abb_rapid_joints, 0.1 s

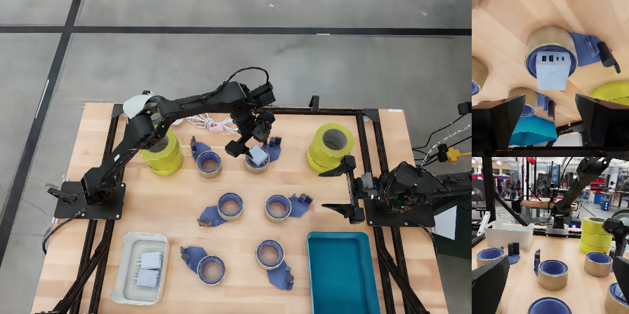R joints 8 3 1 2 4 -3, -17 -216 211, -5 100 0, 100 5 6, 80. L joints 27 137 124 -64 27 64, 150 -38 113, -32 -37 -87, 74 -67 0, 65. Camera -305 20 1040, 42 1 -91, 2 -100 0
T_ROB_R: MoveAbsJ [8.0,3.3,1.3,1.6,3.9,-3.1], vmax, fine, tool0;
T_ROB_R: g_MoveTo 79.8;
T_ROB_L: MoveAbsJ [26.7,137.1,124.2,-64.5,27.5,64.5], vmax, fine, tool0;
T_ROB_L: g_MoveTo 64.6;

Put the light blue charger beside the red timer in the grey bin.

T_ROB_L: MoveAbsJ [27.0,138.5,125.7,-65.2,27.7,65.2], vmax, fine, tool0;
T_ROB_L: g_MoveTo 65.6;
